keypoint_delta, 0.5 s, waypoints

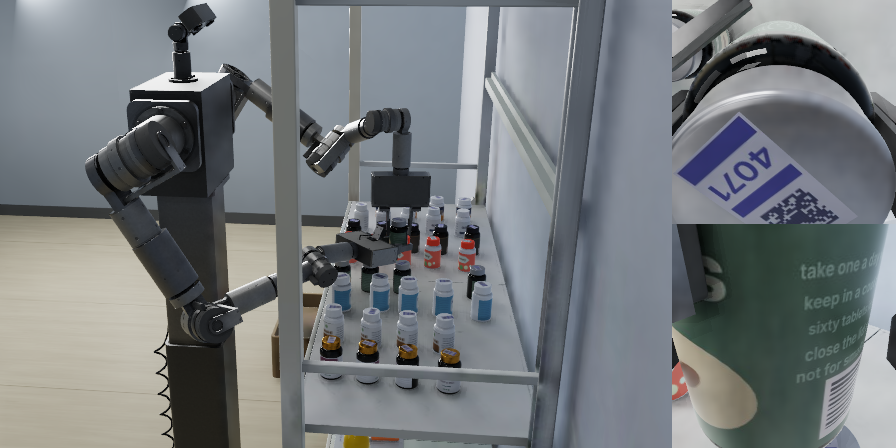R 167 728 1843, 79 12 60, 61 0 -79, 68. L 167 691 1845, -1 100 0, 100 1 1, 49. Camera 867, 0 34 94, 100 0 0

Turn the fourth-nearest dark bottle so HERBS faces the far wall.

R500500501513499481486499517 L500500500487500500514500500
